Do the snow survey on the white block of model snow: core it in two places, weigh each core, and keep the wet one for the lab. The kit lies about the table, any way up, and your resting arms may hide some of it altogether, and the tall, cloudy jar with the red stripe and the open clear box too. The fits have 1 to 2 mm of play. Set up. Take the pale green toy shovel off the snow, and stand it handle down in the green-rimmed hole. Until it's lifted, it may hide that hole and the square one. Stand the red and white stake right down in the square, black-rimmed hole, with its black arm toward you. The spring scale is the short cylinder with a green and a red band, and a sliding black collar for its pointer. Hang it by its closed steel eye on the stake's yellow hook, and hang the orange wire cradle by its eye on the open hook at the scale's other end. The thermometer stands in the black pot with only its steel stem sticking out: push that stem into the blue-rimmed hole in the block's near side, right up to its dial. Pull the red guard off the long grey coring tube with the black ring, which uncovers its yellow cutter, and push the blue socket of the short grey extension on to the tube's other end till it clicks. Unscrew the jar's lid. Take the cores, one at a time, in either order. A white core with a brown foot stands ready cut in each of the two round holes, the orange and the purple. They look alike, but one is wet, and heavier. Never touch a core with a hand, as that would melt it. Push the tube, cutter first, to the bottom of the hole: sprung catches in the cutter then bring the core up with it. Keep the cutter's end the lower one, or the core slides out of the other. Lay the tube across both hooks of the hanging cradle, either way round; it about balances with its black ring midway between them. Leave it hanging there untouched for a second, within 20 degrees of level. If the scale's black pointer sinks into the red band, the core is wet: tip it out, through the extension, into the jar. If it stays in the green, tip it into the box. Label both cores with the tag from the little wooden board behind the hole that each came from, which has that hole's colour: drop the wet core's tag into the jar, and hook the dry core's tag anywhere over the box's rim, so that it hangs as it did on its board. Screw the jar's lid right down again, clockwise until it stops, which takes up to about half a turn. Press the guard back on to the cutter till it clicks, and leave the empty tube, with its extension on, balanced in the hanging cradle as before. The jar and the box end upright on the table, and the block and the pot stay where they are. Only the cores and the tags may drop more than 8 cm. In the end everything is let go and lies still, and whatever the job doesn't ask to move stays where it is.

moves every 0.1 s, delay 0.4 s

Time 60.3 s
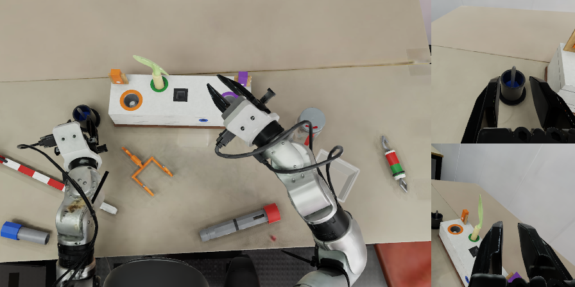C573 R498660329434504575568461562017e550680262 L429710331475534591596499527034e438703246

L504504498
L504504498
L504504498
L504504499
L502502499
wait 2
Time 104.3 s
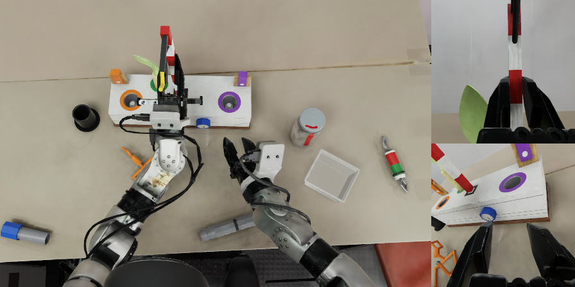C573 R508711320466531589587547516038e555686246 L480667345503449586600499496014e453694266

L500504501
L500503501
L500502501
L500502501
L500503501
L500502501
L500502501
L500502501
L500502501
L500502501
L500502501
L500502500
L500502500499500500516
L500502500499500500516
L500502500500500500513
L500497499
L500497499
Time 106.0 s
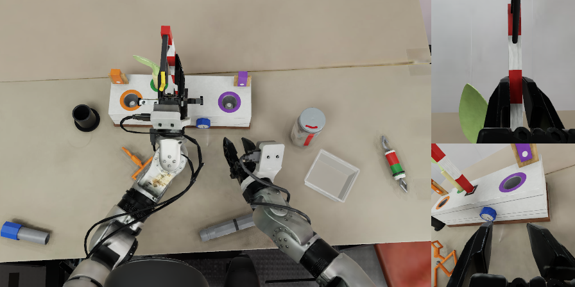C573 R508711320466531589587547516038e555686246 L480668345502450586600500497014e453694266

L501495498
L501495498
L501495498
L501495498
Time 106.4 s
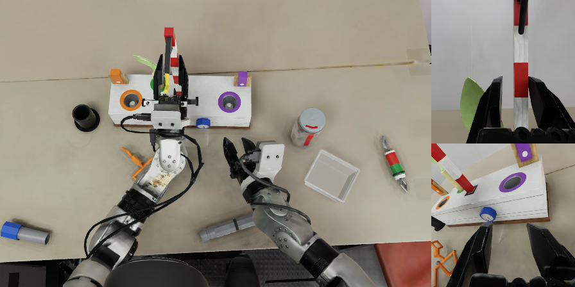C573 R508711320466531589587547516038e555686246 L480670345502452587600500498028e453694266

L501495498
L501495498
L501495498
L501497499
L501498500
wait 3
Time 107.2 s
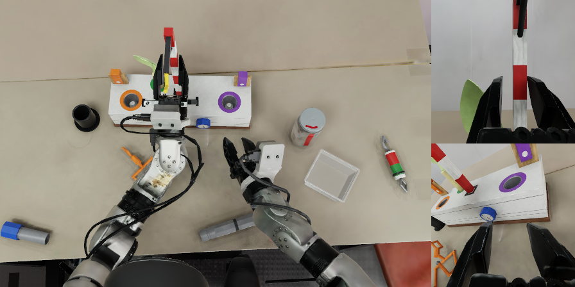C573 R508711320466531589587547516038e555686246 L480669345502451587600500497028e453694266

R506492499501496497500 L500507488
R513482499501493494500 L499513477
R517475499500490492500 L498513469500501501500
R516473499500489492500 L495507468501502501500
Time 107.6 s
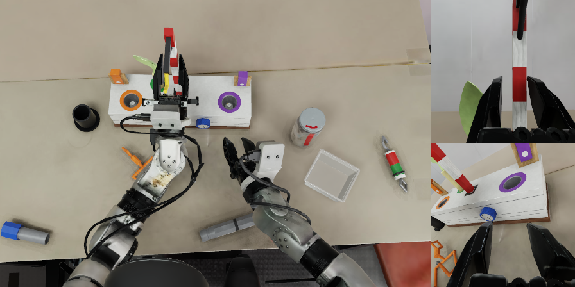C573 R508711320466531589587547516038e556685246 L480668345502450587600500497028e453694266

R517475498500489492500 L491501469501505502500
R518476498500490492500 L487496470502507503500
R520476499499490491500 L484494469501509504500
R522476499499490490500 L482494468500509504500
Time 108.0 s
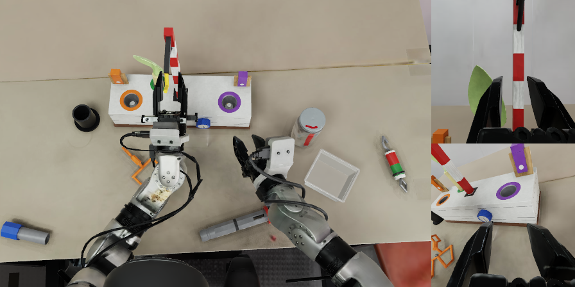C573 R515705320461535585589538525038e561676245 L478674336503452587600500497028e449699259

R528477498499490489500 L480494466500509504500
R532479498498490487500 L479494466501509503500
R537481497497491486500 L478494467501509503500
R540483497496492485500 L479493469501509502500
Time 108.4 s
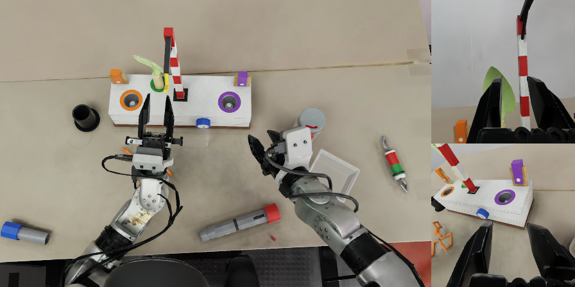C573 R521697319455541579589528537038e565663244 L473674326513451586599506488028e439702249

R534488498497495488500 L484493477501506501500
R535493497497496487500 L490495488
R540496496496497485500 L495497496
R540497497497498485500 L496500499
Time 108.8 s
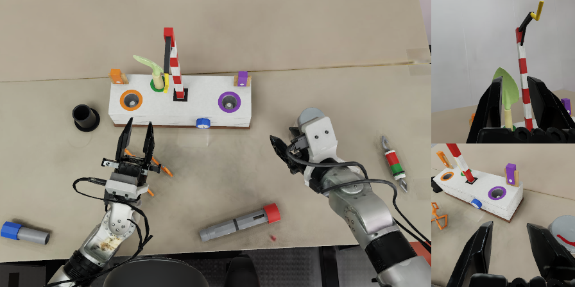C573 R531691317452550572587517547038e565653242 L467674316524453585597511479028e429701240

R541502495495501486500 L497502500
R544507494494502486500 L497502500
R546507494494503485500 L497503500
R546511494494505486500 L497503500
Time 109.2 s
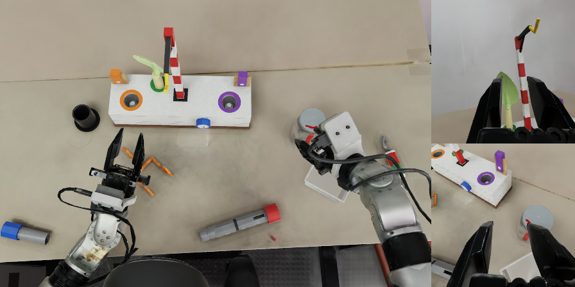C573 R541689315455560566585506552038e565648241 L464672311527451583596511475028e424699236

R545515492494507487500 L497502500
R546516492494508487500 L497502500
R533511495496506491500 L496502500
R533513495496507492500 L497503500
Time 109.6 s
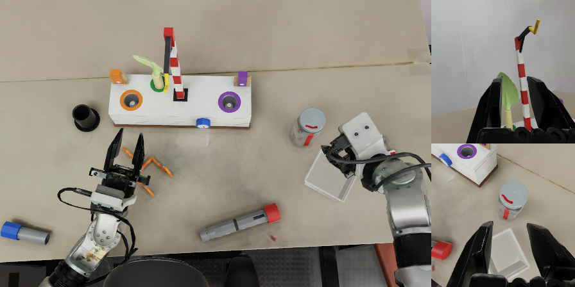C573 R555693312467572560585496552038e565647241 L464671311527451583596511475028e424699236

R535516494496509492500 L497503500
R542520492495511491500 L497503500
R533514494497509493500 L497503500
R533515494497510493500 L497503500
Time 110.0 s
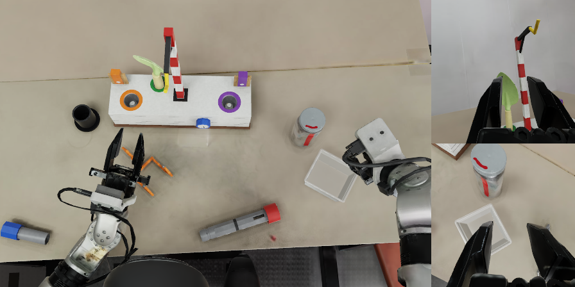C573 R565697310477579557587490549038e565648242 L464671311527451583596511475028e424699236

R534517493497510493500 L497503500
R536521492496511493500 L497502500
R531515493497510494500 L498501500
R527512494498509495500
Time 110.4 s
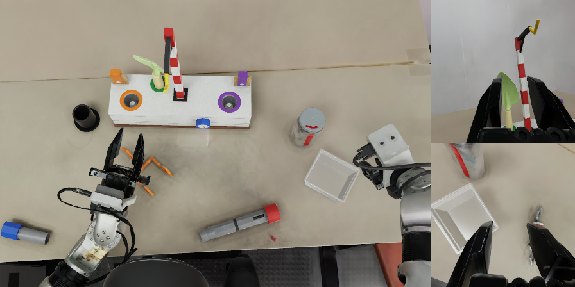C573 R574704308487583555590486542038e565651243 L464671311527451583596511475028e424699236

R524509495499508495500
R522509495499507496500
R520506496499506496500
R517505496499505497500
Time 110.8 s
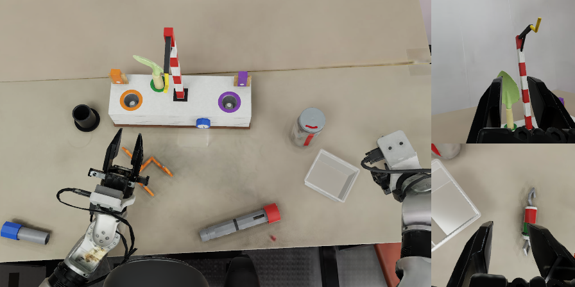C573 R583711306497585552593483533038e565655244 L464672311527452583596511475028e424699235

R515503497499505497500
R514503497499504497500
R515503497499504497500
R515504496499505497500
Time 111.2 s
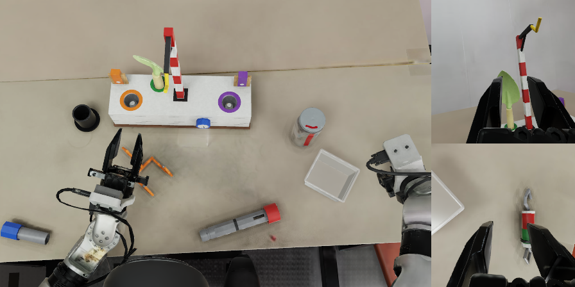C573 R587715305502586551594481528038e565658245 L464672311527452583596511475028e424699235

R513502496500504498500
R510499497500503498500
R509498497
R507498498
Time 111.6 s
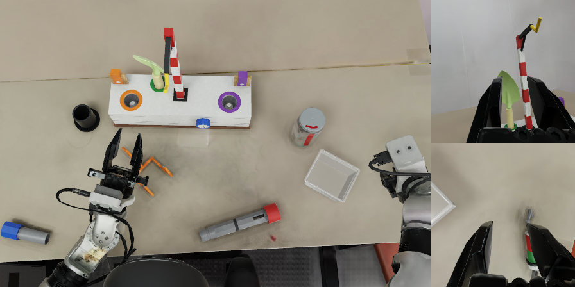C573 R589717305504587550595480526038e565659246 L464672311527452583596511475028e424699235

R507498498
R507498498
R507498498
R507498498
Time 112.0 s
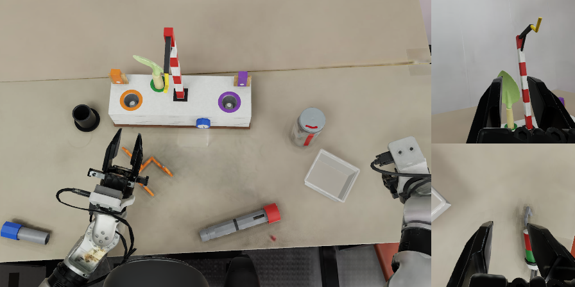C573 R590717305505587550595480525038e565660246 L464672311527452583596511475028e424699235

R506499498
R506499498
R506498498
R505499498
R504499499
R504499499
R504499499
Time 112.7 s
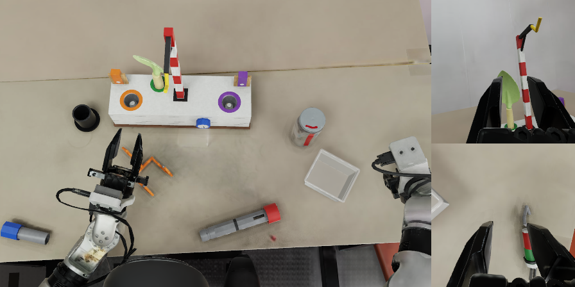C573 R591717305506587550595480524038e565659246 L464672311527452583596511475028e424698235

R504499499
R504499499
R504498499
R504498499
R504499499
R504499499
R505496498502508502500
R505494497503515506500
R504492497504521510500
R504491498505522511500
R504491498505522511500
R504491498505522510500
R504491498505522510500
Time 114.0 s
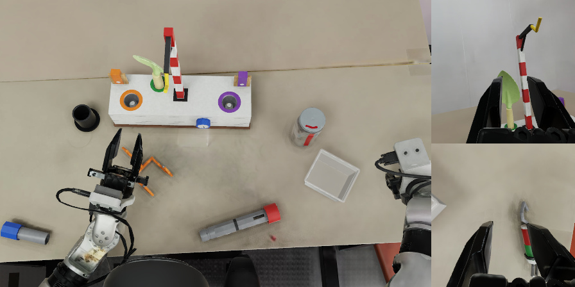C573 R592716304508586550598484511038e565659246 L464672311527452583596511475028e424698235

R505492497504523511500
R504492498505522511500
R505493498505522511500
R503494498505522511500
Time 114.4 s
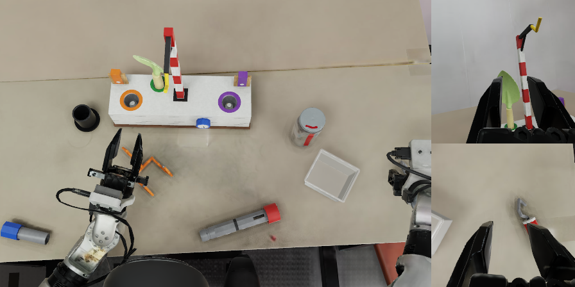C573 R593714303511585552599494489038e565658245 L464672311527452583596511475028e424698235

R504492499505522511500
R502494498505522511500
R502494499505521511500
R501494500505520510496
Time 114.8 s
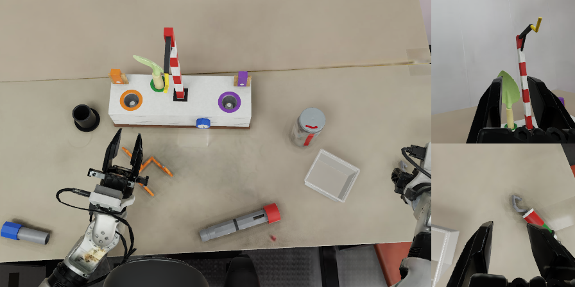C573 R594713302515584552592508461038e565658244 L464672311527452583596511475028e424698235

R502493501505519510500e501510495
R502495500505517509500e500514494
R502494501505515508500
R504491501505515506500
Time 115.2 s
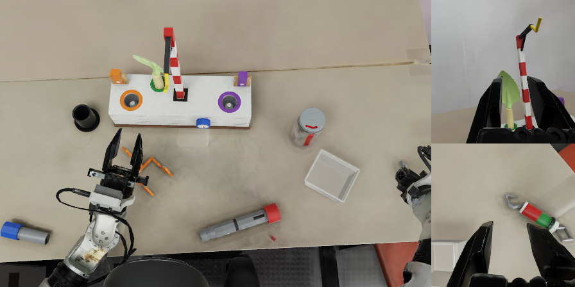C573 R595712301518584551580518443037e566659243 L464672311527452583596511475028e424698235

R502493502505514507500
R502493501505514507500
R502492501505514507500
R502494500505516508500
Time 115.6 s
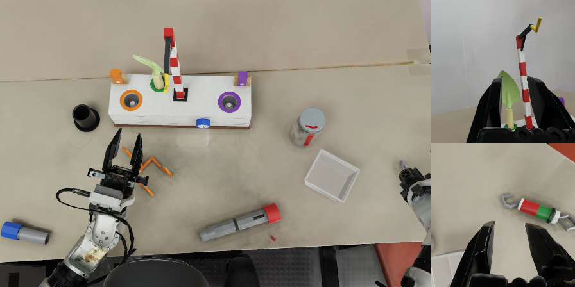C573 R596712300521584550564527428035e566663241 L464672311527452583596511475028e424698235

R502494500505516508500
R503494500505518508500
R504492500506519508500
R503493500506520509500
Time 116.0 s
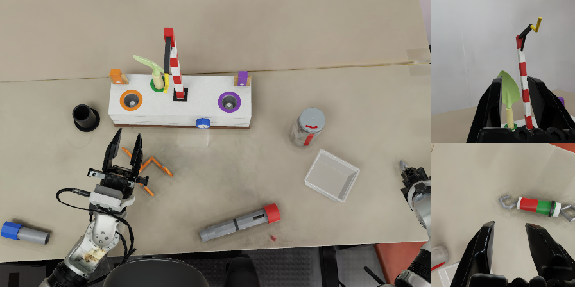C573 R596712300522584549545536418035e564670241 L464672311527452583596511475028e424698235

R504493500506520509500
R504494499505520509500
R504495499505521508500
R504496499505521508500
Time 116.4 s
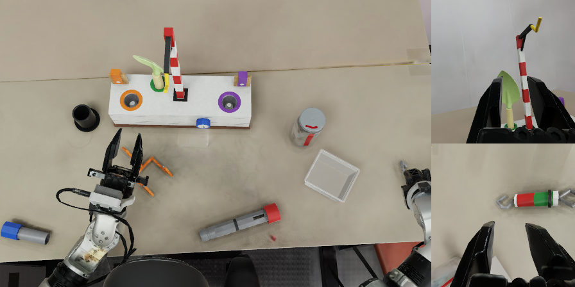C573 R596713299524585548521543412035e561678242 L464672311527452583596511475028e424698235

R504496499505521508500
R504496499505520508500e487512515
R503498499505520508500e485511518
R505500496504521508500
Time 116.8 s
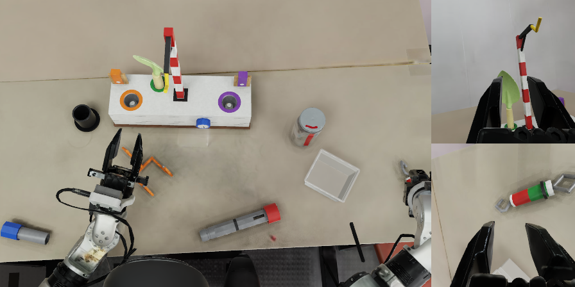C573 R597713298525585546497548412035e558682244 L464672311527452583596511475028e424698235

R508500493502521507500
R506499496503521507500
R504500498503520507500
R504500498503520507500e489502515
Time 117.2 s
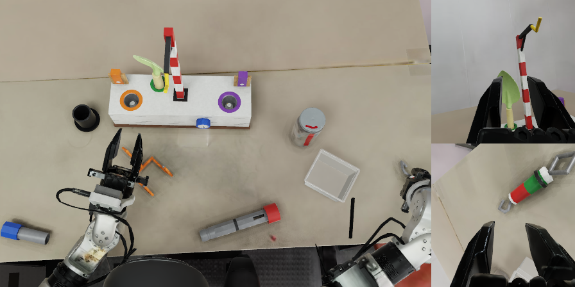C573 R597713298525586544465551421035e553687249 L464672311527452583596511475028e424698235

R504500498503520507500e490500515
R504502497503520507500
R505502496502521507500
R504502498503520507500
